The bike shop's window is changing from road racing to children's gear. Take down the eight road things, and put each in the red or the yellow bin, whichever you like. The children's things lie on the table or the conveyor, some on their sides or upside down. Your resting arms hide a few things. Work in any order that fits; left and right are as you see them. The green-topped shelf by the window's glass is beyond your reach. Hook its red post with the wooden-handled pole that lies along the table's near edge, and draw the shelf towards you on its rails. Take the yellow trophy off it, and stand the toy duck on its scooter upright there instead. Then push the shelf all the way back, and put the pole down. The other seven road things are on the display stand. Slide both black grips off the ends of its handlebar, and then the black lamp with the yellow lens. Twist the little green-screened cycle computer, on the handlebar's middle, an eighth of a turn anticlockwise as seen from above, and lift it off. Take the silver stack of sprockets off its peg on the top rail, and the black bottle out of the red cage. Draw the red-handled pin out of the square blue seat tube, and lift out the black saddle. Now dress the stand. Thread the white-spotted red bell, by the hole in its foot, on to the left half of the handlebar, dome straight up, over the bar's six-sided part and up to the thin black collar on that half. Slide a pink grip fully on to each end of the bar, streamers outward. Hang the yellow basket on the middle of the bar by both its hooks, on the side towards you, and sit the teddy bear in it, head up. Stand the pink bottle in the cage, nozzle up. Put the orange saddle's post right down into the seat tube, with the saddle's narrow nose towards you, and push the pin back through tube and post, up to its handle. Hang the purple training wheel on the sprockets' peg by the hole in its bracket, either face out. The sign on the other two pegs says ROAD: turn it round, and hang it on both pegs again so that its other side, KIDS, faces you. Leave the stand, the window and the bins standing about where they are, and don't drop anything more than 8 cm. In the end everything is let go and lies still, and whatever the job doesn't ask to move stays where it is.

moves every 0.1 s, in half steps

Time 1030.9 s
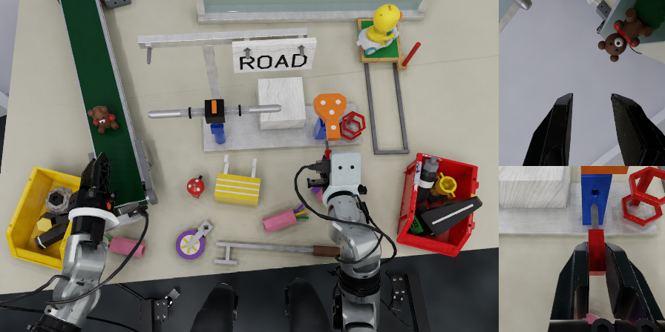C574 R536688310495550587600501506012e543680238 L434663303497516599429569487029e424651214

R500496508
R500498510
R500504508
R500504508
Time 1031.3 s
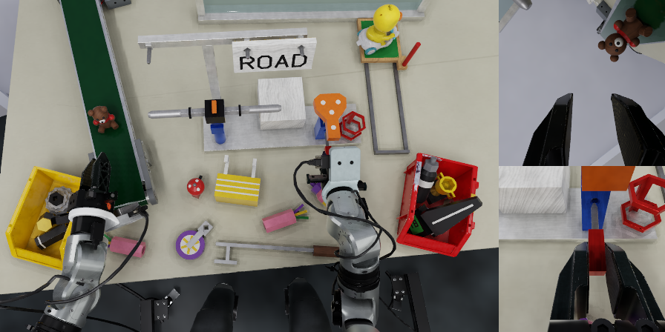C574 R536687311495550586600500505012e543679240 L434663303497516599429569487029e424651214

R500502508
R500500510
R500500510
R500502510
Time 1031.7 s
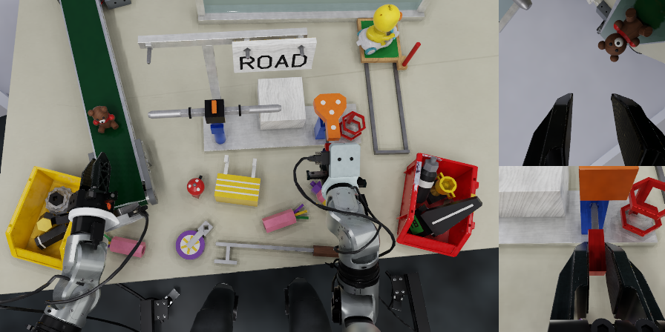C574 R536687313496550586600501505012e542678241 L434663303497516599429569487029e424651214

R500502510
R499500512
R499500512
R500498508
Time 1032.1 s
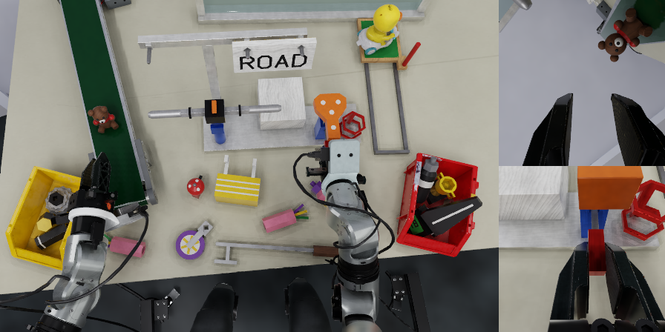C574 R536688314496551586600501505012e543678242 L434663303497516599429569487029e424651214

R500498504
hold
hold
R498498510
R497498516504500500490
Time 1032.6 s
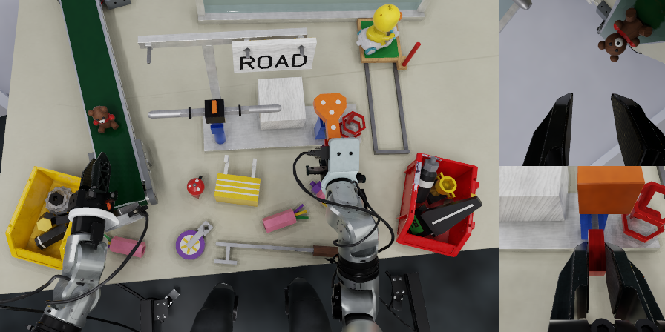C574 R536688315496551586600501505012e543677242 L434663303497516599429569487029e424651214

R497498520
R497498520
R497498520
R497498514
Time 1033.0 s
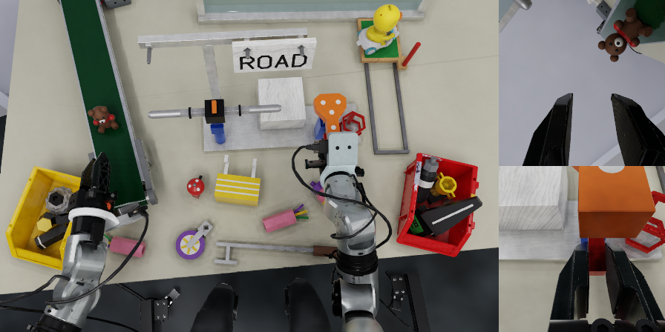C574 R535688318496550587600500504012e542676244 L434663303497516599429569487029e424651214

R497496514
R497496514
R497496514
R498496508
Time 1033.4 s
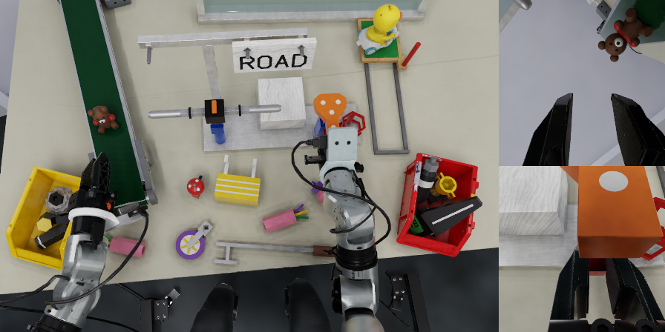C574 R535688320496550586600500504012e542675245 L434663303497516599429569487029e424651214

R498496504
R498496504
R498496504
R498496502
R498496502
R498496502
R498496504
R498496502
R498496502
R498496502
R498496502
R498496502
R500498500
R500500496500500500490
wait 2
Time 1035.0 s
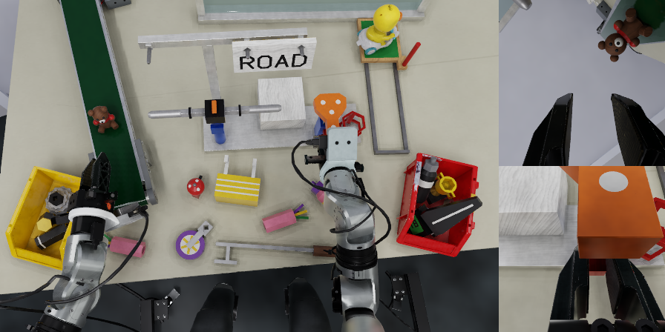C574 R535688320496550587600500505012e542675245 L434663303497516599429569487029e424651214

R500500498500500500521
R500500498500500500521
R500504496498500500516
R502510496
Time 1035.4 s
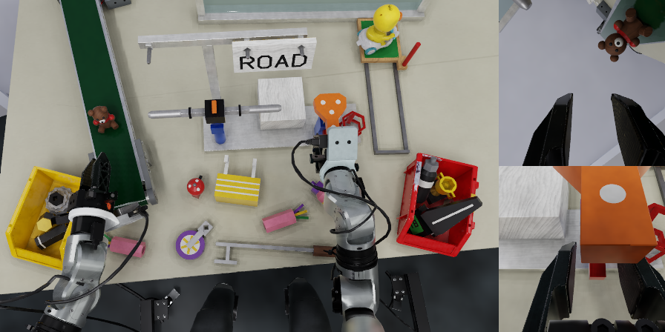C574 R535687321496549587600500505031e542675245 L434663303497516599429569487029e424651214

R500508496
R500506496
R500506498
R500504498
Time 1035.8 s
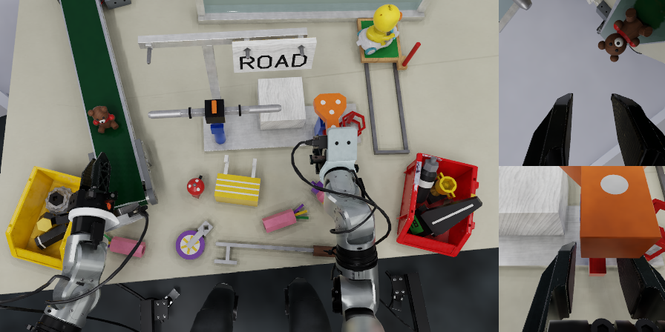C574 R535688320496550587600500505031e542675245 L434663303497516599429569487029e424651214

hold
hold
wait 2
R501490482
R502480464
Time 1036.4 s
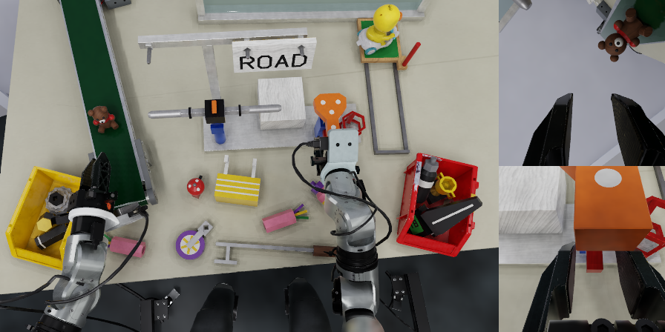C574 R536687318497550587600500504031e543676244 L434663303497516599429569487029e424651214

R500474448498496498500
R499474444498492494500
R498492452493480484500
R498508462489472475500
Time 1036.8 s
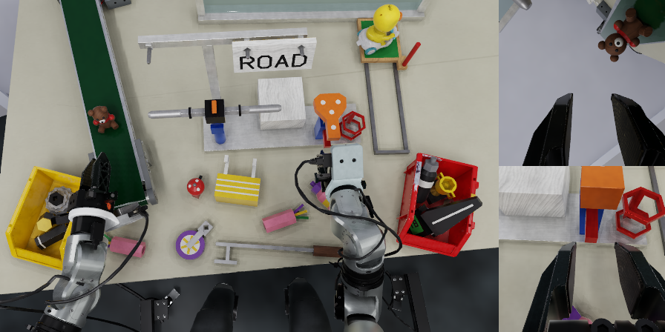C574 R537684310495551586599494510031e545677242 L434663303497516599429569487029e424651214

R493520472483466469500
R481526475479462473500
R479526481473464475500
R479524485471466477500
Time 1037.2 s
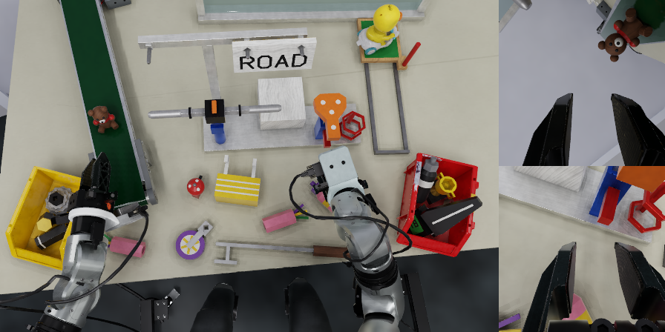C574 R534686307486562577593480532031e552672244 L434663303497516599429569487029e424651214

R481522487465468480507
R485524485461470482507
R485518485457474488508
R487518483455478488505
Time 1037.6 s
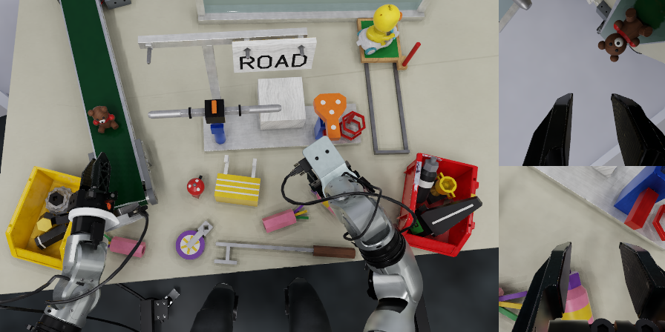C574 R530688305480578560582480553040e555661251 L434663303497516599429569487029e424651214

R491518480451484488500
R497514476449488488500
R505512472449494484500
R515510469451498478500
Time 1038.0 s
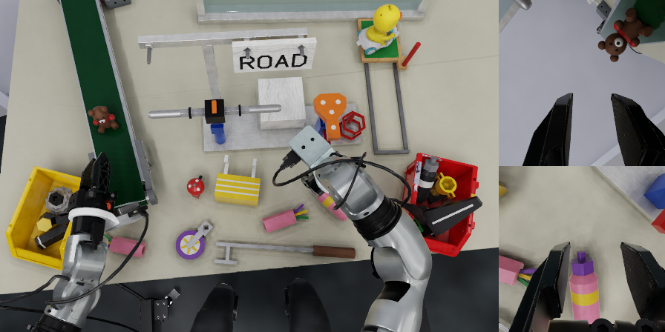C574 R528688302483592534574489566041e552648258 L434663303497516599429569487029e424651214

R520514467455502470500
R524514467461504466500
R521516469469506467500
R519516473475506467500
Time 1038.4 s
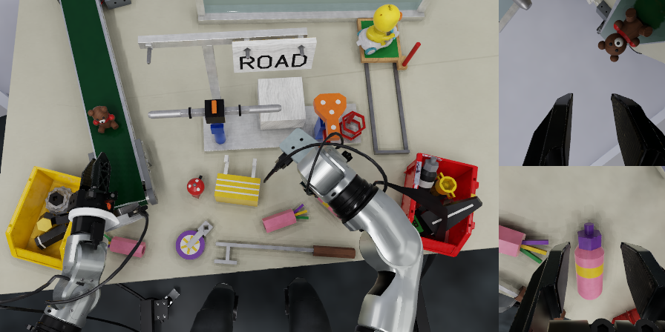C574 R530690297503599514571488569041e545638262 L434663303497516599429569487029e424651214

R515512483485506479500
R514504493492506490500
R508498500500506498500
R504494504
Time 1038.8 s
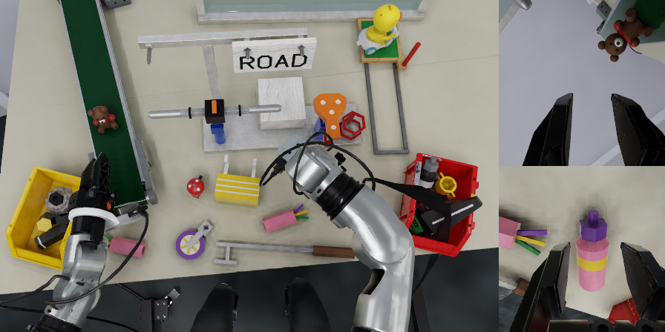C574 R531692295510599509571486569041e541637263 L434663303497516599429569487029e424651214

R500492504
R500492504
R500494504
R502496504
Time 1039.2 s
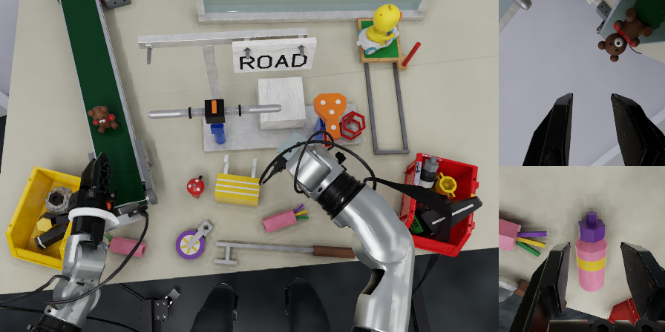C574 R531692296510599510572486568041e541637263 L434663303497516599429569487029e424651214

R502498502
hold
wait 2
R502514498498496502500
R502528496498494502500
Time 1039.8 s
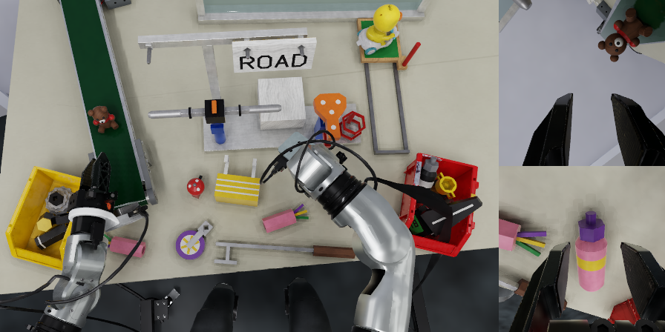C574 R531692295509599509572487568041e542637263 L434663303497516599429569487029e424651214

R504528496498494502500
R504526498
R504524502
R506526500
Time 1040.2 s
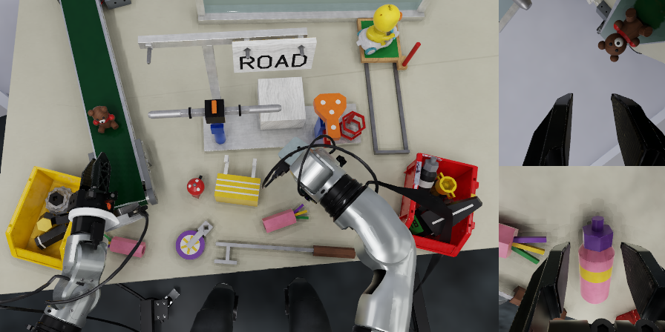C574 R532697295507599508571489570041e543639262 L434663303497516599429569487029e424651214

R504518502e498494500
R502518502e496492502
R498522496
R506524498
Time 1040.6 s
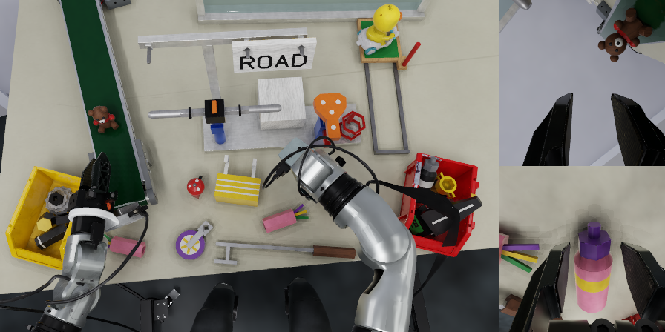C574 R532699296508599510571488570041e542639263 L434663303497516599429569487029e424651214

R502522498
R500518496
R498512498498498498477
R498508496498498498477
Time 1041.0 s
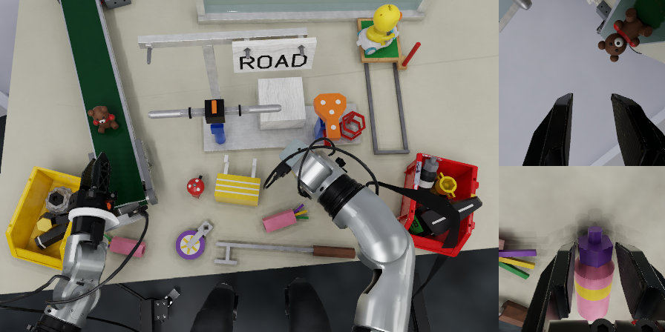C574 R532701296508599509571488570029e542640263 L434663303497516599429569487029e424651214

R500506496498498500486
R500506498498498500493
R500506498498498500493
R502506498500498498493
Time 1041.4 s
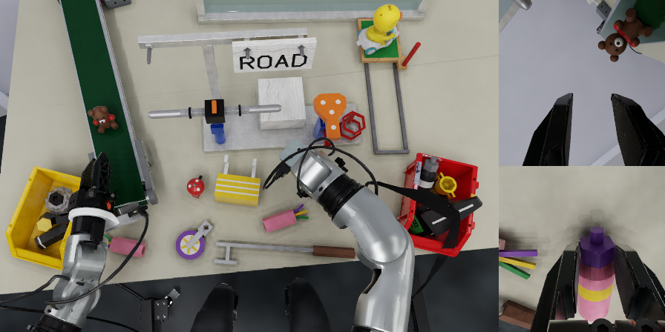C574 R532701296507599509570489570025e542640263 L434663303497516599429569487029e424651214

R500504498
R500504498
R500504498
R500504498
R500504498
R500504498
R500504498
R500504498
R500504498
R500504498
R500504498
R500504498
R500504498
R500482498
R500460496
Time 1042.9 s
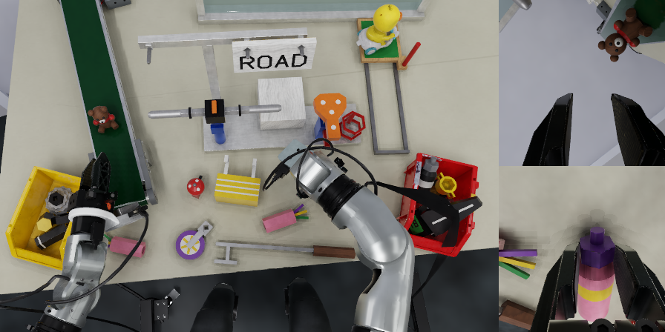C574 R532700296508599509569488571025e543639262 L434663303497516599429569487029e424651214

R496444500501504512490
R492438508505508524490
R481444513510510539504
R471446517514508545500
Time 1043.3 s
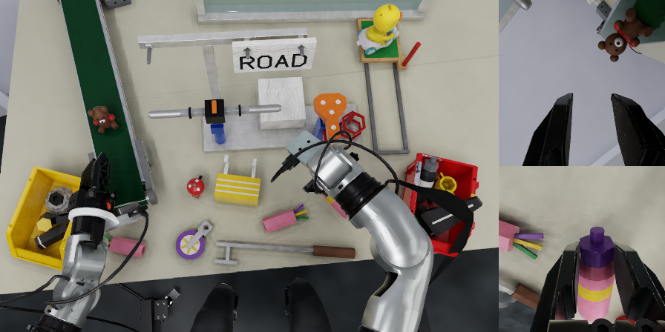C574 R532692297495599512574495567025e548634261 L434663303497516599429569487029e424651214

R467444521518506549490e549472476
R467440521520504551490e549474474
R469432519524504549504
R467426519526502549500
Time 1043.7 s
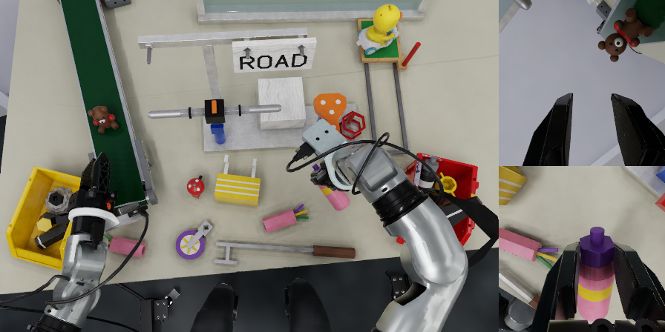C574 R529683300470592524577508564025e557631256 L434663303497516599429569487029e424651214

R467418519530500547490
R477414519532502546490
R483408523536502542504
R489402526540504538500
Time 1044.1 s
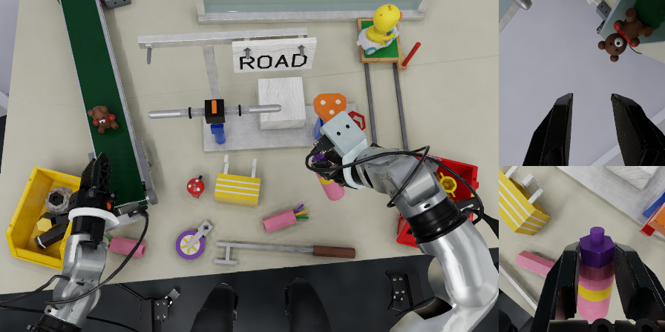C574 R528672303451578540576515563025e565630249 L434663303497516599429569487029e424651214

R505398530544508534490
R511394531549512532490
R517394533551514530504
R525396531551516528500
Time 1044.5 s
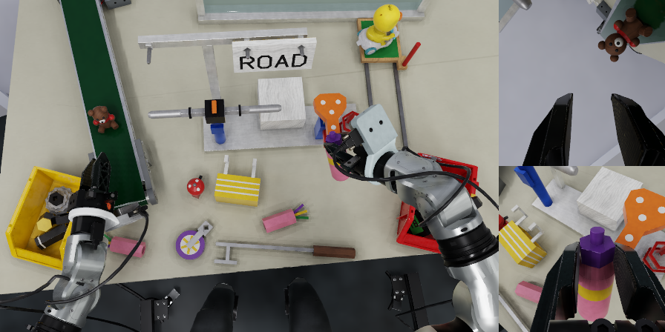C574 R532658308445557562579512560025e571630241 L434663303497516599429569487029e424651214

R525406531551516526490
R531414529549520524490
R535428532545522522504e517514473
R538434536545526520500e513520479
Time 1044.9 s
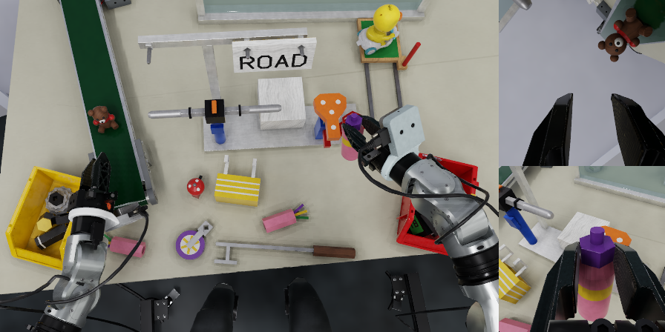C574 R539651313450535579586509550025e575631236 L434663303497516599429569487029e424651214

R542454540543530514490
R542460544546532508490
R538488546540536504504
R534510548534538502500
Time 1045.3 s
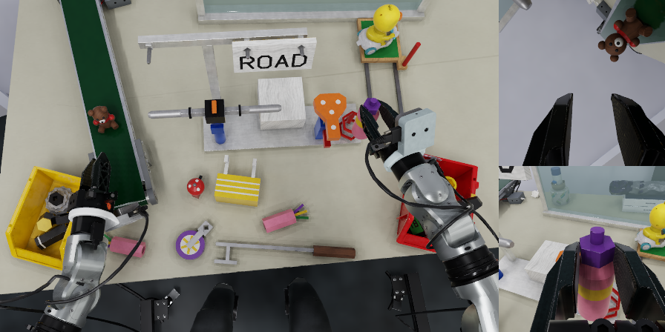C574 R546652321466516593594505533025e575637236 L434663303497516599429569487029e424651214

R526530545528538501500
R522538543524538499490
R517530533522536497490
R513522527520532497504
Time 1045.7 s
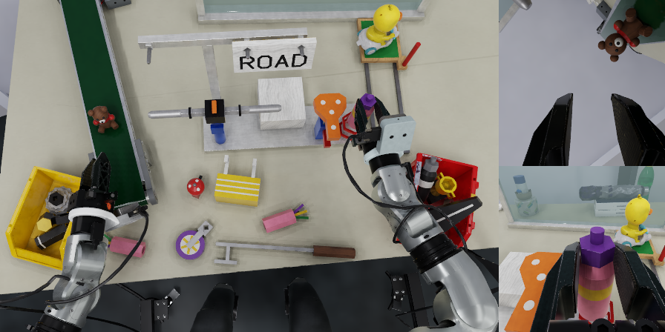C574 R548662328487506599599502513025e572648241 L434663303497516599429569487029e424651214

R507512514514520497500
R506506508510512498500
R508500504508506498490
R502500504508502500504
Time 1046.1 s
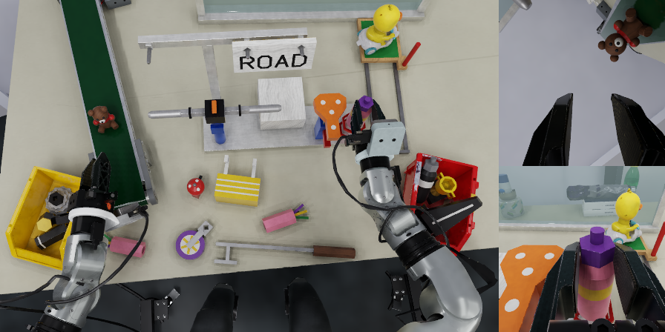C574 R549666329495503600600500505025e569652243 L434663303497516599429569487029e424651214

R502492504506500500500
R500484502506500500490
R500482502
R500480502506500500504
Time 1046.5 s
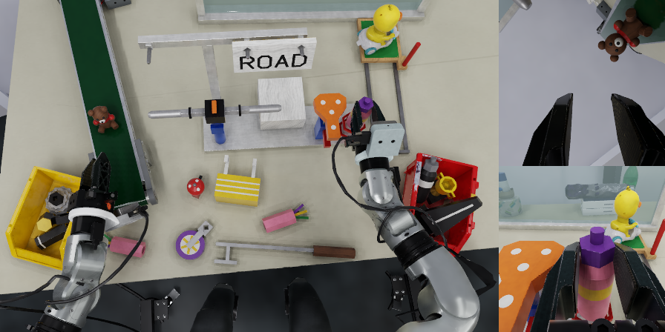C574 R550667329495503600600500505025e569653243 L434663303497516599429569487029e424651214

R500480502
R500480502
R500482502
R500486502
